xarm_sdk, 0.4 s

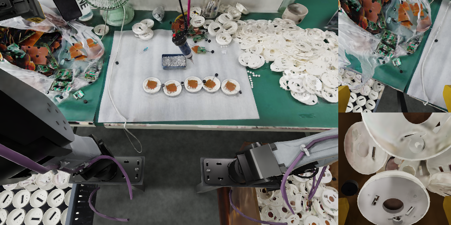R 36 -359 20, 0 0 -100, -99 -17 0, 92. L 237 343 523, 44 18 -88, 40 -92 1, 93. Camera -85 9 768, 45 1 -89, 2 -100 0
right.set_servo_cartesian([36.4, -359.0, 20.2, -179.7, 0.0, -80.1])
right.set_gripper_position(845)
left.set_servo_cartesian([237.2, 342.8, 522.6, 179.2, -28.5, 24.0])
left.set_gripper_position(850)

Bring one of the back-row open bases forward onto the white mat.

right.set_servo_cartesian([37.6, -359.0, 78.1, -179.8, -0.2, -80.0])
right.set_gripper_position(850)
left.set_servo_cartesian([236.9, 343.0, 522.6, 179.2, -28.5, 24.0])
